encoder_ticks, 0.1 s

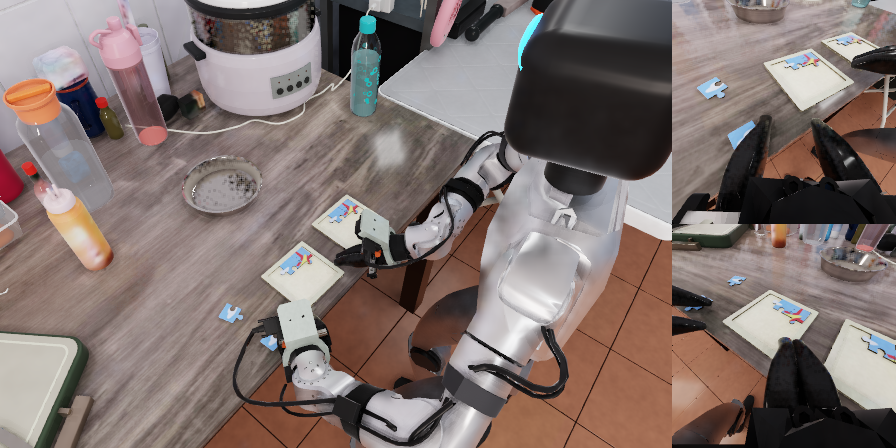R joints -36 -32 80 -12 59 3 -58, 284 24 31, 84 34 -43, 38 -93 0, 0. L joints -12 55 -36 16 -43 -6 -33, 290 168 17, 57 -63 -52, -72 -69 5, 43. Camera 57 466 741, 30 -56 -78, -88 -47 0
1639,1685,2954,1912,2721,2082,1389,0,1911,2670,1637,2231,1557,1978,1675,43

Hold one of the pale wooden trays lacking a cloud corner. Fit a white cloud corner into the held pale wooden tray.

1659,1655,2987,1920,2654,2031,1458,0,1964,2719,1692,2030,1446,2149,1937,44
